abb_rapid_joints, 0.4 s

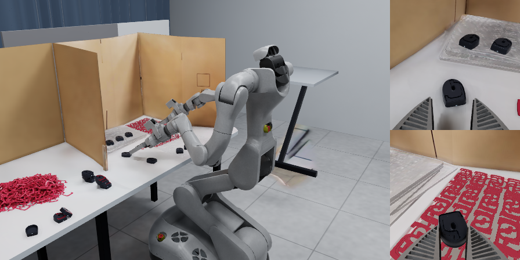R joints -41 -30 -39 -57 38 -30 16, 557 -195 32, 74 34 -58, 41 -91 -1, 37. L joints 79 15 23 -114 -51 43 63, 371 185 45, 79 22 -57, 26 -96 -1, 55. Base. Camera -962 1442 818, 56 -76 -34, -80 -59 0
T_ROB_R: MoveAbsJ [-41.0,-30.1,-38.6,-57.2,37.6,-29.5,15.6], vmax, fine, tool0;
T_ROB_R: g_MoveTo 37.2;
T_ROB_L: MoveAbsJ [79.3,15.5,23.3,-114.4,-50.5,43.2,63.4], vmax, fine, tool0;
T_ROB_L: g_MoveTo 54.9;
Set_base [0.0,0.0,0.0];

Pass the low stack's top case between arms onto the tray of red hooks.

T_ROB_R: MoveAbsJ [-40.7,-30.0,-38.8,-57.0,37.4,-29.3,15.6], vmax, fine, tool0;
T_ROB_R: g_MoveTo 33.1;
T_ROB_L: MoveAbsJ [79.4,14.0,22.6,-114.3,-49.0,44.0,62.9], vmax, fine, tool0;
T_ROB_L: g_MoveTo 56.0;
